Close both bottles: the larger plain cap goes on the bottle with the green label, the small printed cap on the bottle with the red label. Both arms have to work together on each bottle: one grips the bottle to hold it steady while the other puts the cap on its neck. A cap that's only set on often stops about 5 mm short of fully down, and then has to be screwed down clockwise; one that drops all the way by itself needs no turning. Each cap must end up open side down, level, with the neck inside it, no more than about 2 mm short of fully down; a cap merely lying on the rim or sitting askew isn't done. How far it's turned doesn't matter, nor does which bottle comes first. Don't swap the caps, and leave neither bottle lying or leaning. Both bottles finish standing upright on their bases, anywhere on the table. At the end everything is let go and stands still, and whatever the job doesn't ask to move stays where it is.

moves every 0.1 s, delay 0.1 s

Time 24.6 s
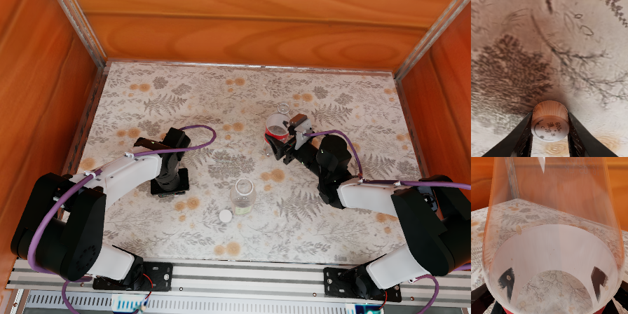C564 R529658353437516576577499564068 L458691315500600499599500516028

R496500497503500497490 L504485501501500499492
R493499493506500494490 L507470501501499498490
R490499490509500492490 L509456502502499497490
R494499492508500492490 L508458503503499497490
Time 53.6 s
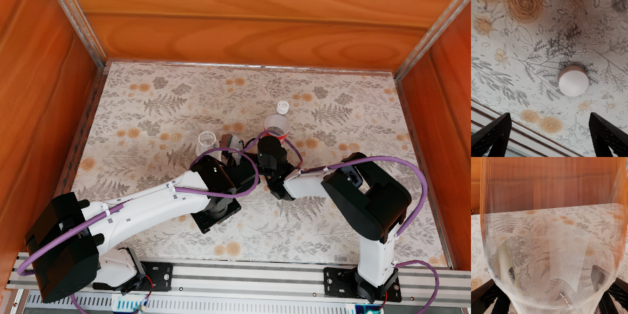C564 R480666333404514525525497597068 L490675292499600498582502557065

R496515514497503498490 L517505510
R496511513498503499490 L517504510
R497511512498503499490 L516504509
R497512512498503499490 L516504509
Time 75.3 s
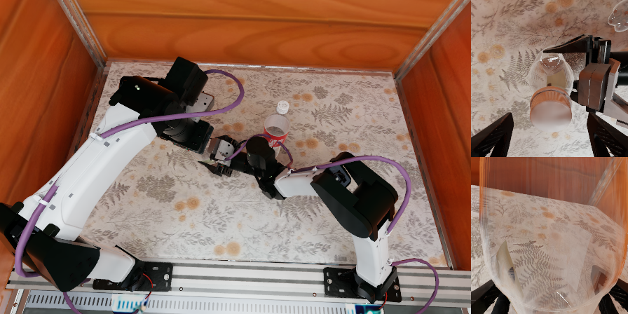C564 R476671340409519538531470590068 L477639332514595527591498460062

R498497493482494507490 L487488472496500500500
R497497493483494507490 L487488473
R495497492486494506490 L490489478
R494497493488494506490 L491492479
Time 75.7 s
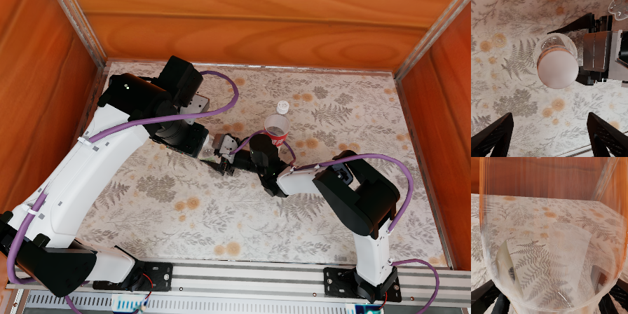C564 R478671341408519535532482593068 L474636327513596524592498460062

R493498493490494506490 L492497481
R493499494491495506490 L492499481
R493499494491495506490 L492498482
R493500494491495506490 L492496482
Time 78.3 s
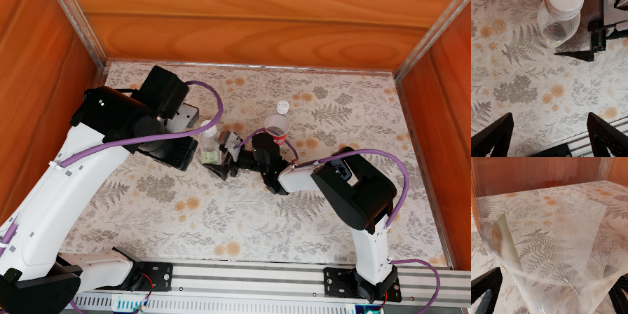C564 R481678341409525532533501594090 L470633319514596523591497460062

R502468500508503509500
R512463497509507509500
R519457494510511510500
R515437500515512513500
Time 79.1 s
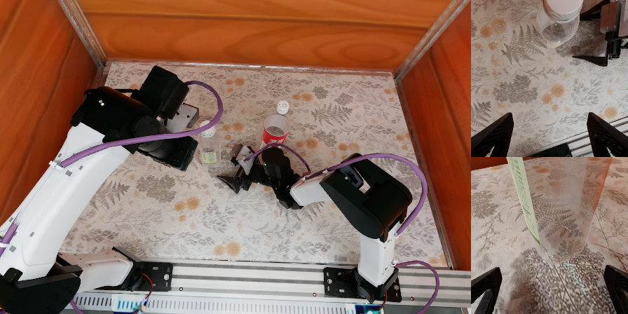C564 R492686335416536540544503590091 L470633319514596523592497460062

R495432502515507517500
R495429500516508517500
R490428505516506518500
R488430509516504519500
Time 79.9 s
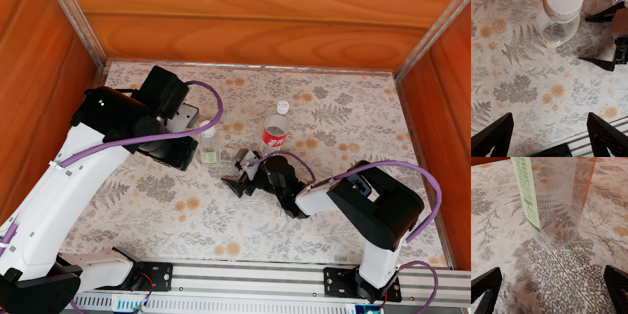C564 R497685332422538549553500585091 L470633319514596523592497460062

R490431503515506519500
R489432505515505519500
R487433507515503519500
R486433509514502519500
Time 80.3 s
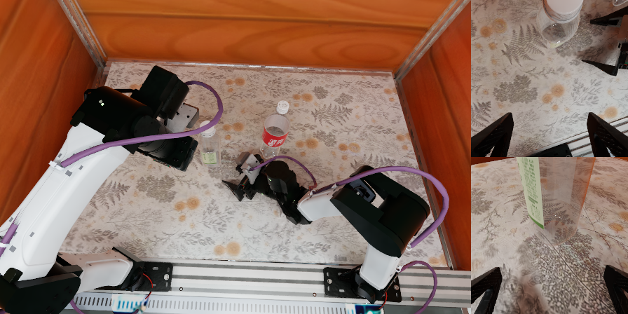C564 R498684330424538553557498582091 L470633319514596523592497460062

R486433509514501519500
R485433508514501519500
R485435508514500519500
R485437507514500519500
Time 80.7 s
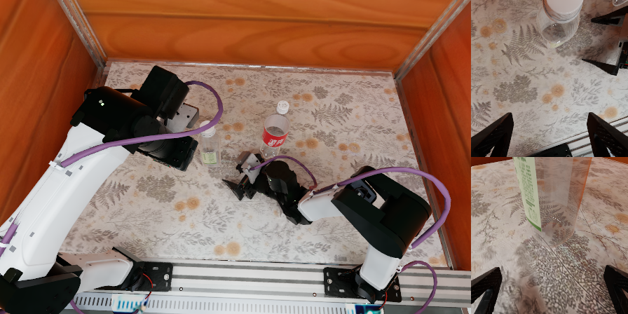C564 R498683331425538554558498582091 L470633319514596523592497460062

R485437507514500519500
R485437507514500519500
R485437507513500519500
R485437507513500518500
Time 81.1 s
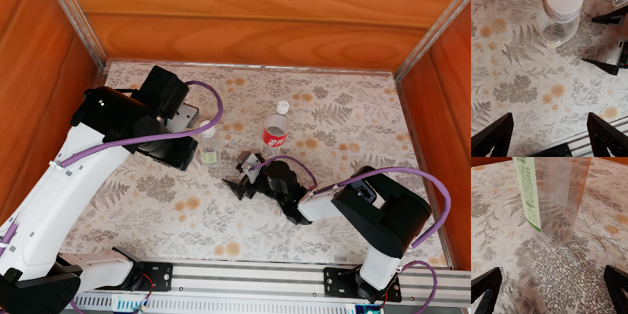C564 R498683331425537554558497582091 L470633319514596523592497460062

R485438507513500518500
R485438507513500518500
R485438507513500518500
R485438507513500518500
R485438507513500518500
R486441507513500517500
R488450507512500515500
R491463507510500512500
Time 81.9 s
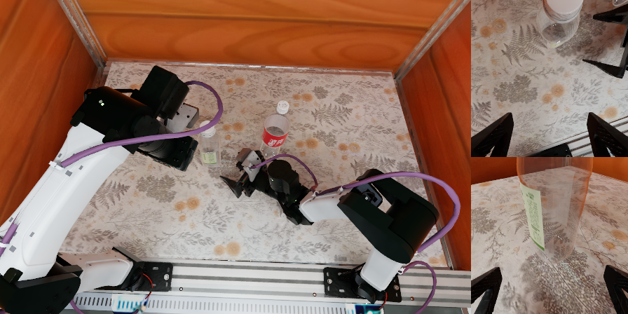C564 R496675331422530556558498582091 L470633319514596523592497460062

R492471507508500510500
R493473506507500509500
R493474506507500508500
R493475506507500508500
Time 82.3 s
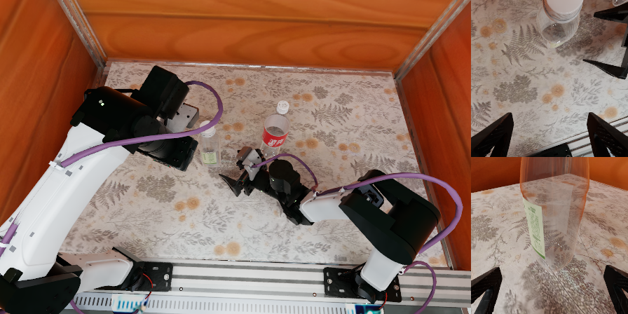C564 R496673331422527556558498582091 L470633319514596523592497460062

R493475506507500508500
R493475506507500508500
R493475506507500508500
R493475506507500508500
R494476506507500507500
R495480504506500506500
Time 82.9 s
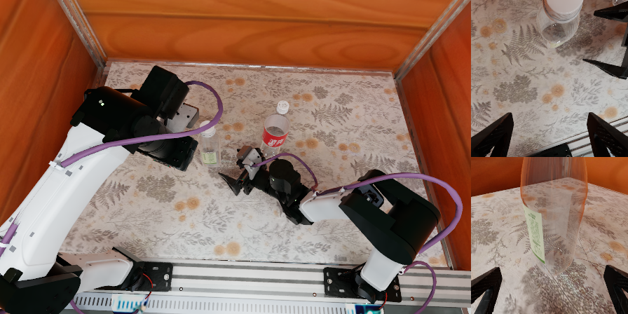C564 R496672332422525557558498581091 L470633319514596523592497460062

R497487502504500504500
R498491501503500503500
R498493501503500502500
R499493501502500502500
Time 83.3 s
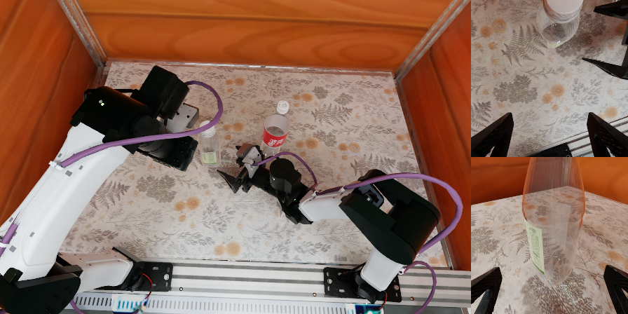C564 R495669333421521557558497581091 L470633319514596523592497460062

R499494501
R499494501
R499494501
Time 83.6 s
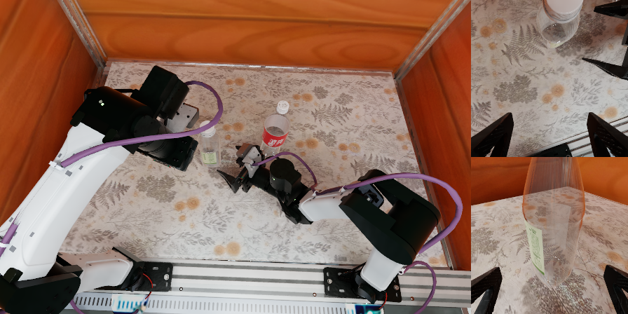C564 R495668333421520557558497581091 L470633319514596523592497460062

done
